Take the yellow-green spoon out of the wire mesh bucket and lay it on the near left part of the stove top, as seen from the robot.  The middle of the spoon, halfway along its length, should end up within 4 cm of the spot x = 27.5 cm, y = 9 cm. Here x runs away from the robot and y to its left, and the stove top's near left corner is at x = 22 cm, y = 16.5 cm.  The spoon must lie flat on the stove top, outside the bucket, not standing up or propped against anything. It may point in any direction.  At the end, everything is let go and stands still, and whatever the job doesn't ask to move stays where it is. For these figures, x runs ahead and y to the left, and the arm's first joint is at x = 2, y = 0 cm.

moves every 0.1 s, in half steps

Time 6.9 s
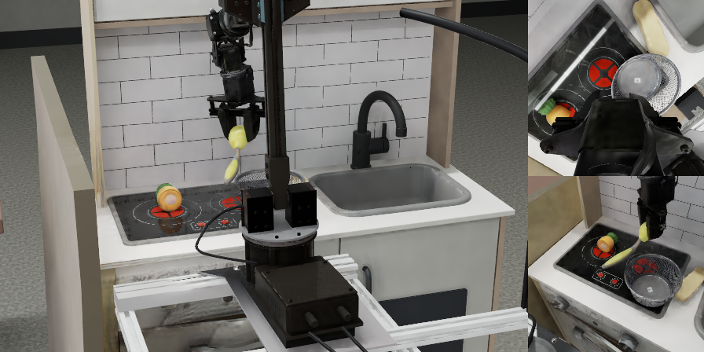C520 R492613598513599504411509544029

R465514461483532499490
R470516470483532499490
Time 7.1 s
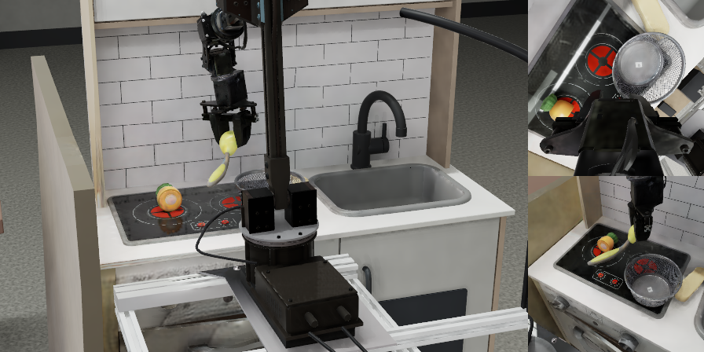C520 R488614594513599496418513556029

R474514477486530499490
R474510483487532501490
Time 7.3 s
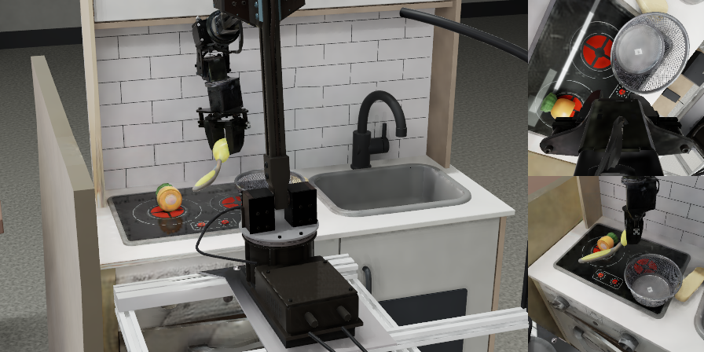C520 R486616591513599490426517565029

R475508485487532501490
R477510486487532501490
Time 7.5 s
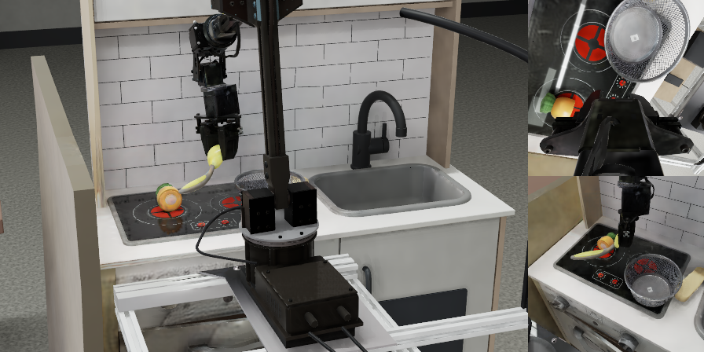C520 R484618589512598484432520571029

R480512486487532501490
R480512486486532499490
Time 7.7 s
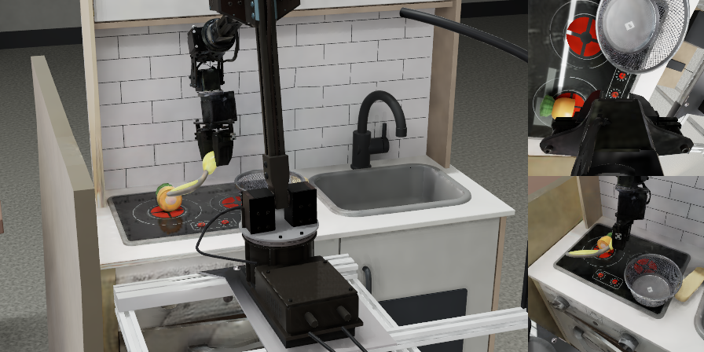C520 R483620588510597478441523577029

R481516482485532498490
R481522479485532498490
